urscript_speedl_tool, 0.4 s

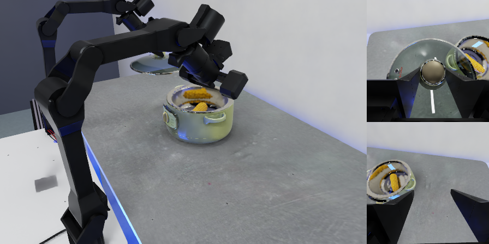R 105 309 703, 53 71 47, 67 -1 -75, 77. L -97 343 1153, 58 78 22, 35 -1 -94, 43. Camera 586, 0 50 87, 100 0 0

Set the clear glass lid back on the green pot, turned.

speedl(in_tool([0.002, -0.001, 0.000, 0.00, -0.01, 0.00]), a=5) # right
rq_move(26) # right
speedl(in_tool([0.008, 0.012, 0.006, 0.01, -0.01, 0.00]), a=5) # left
rq_move(255) # left
